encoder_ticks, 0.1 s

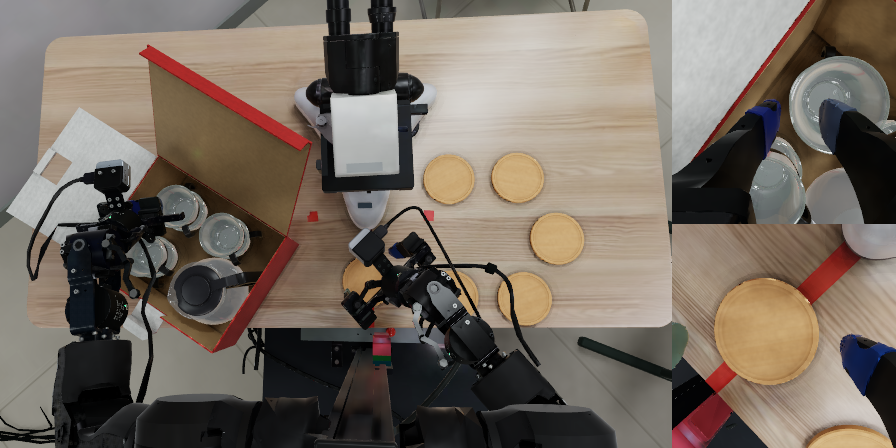R joints -4 18 -37 96 19 7 -49, 179 -2 58, 18 41 -89, 70 -69 -18, 99. L joints 0 -51 -3 81 -50 -1 51, 289 372 129, 48 5 -87, 10 -99 0, 26. Camera 143 -4 926, 14 7 -99, 1 -100 -7
2003,2258,1623,3140,2269,2131,1494,99,2045,1470,2017,2966,1477,2034,2629,26

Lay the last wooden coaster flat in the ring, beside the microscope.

2005,2253,1618,3111,2260,2133,1517,100,2045,1470,2017,2966,1477,2034,2629,25
